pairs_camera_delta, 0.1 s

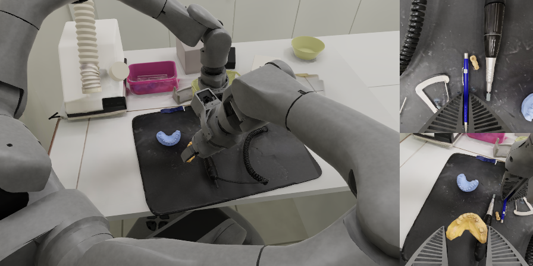R -6 50 862, -27 31 91, 84 -38 38, 72. L 37 -3 1046, 0 70 71, -97 18 -18, 7. Camera 756, 0 -71 -71

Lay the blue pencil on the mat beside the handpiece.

R: position x=+0 y=+0 z=+0 rotation rx=+0.0 ry=+0.1 rz=+0.0 grip=-7 | L: position x=+0 y=+0 z=+0 rotation rx=+0.1 ry=+0.0 rz=+0.0 grip=-7
